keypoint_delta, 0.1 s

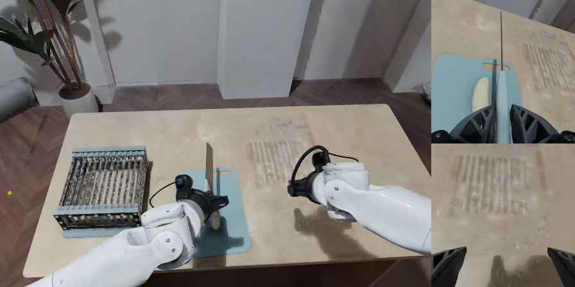R 260 723 482, 2 81 59, 99 -8 7, 78. L -9 715 450, 26 62 74, 93 -37 -2, 12. Camera 864, 2 75 66, 100 -2 0

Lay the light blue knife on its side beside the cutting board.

R566492492485486512503495509 L553528504521488497535492497
